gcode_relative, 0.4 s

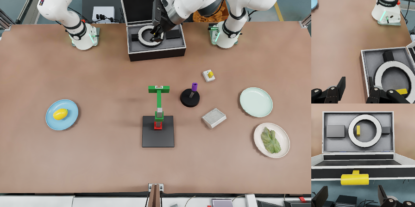R -168 -14 399, 19 1 -98, 11 -99 1, 89. L 201 -7 282, -13 -57 -81, -99 5 12, 45. Camera 820 19 943, -33 -1 -94, 0 100 -1

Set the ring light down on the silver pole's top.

T1 G91 G1 X0.9 Y-1.0 Z0.5 A-0.1 B-0.3 C0.0 S88.8
T2 G91 G1 X-34.8 Y-8.2 Z-47.4 A4.0 B-4.0 C-6.6 S45.0
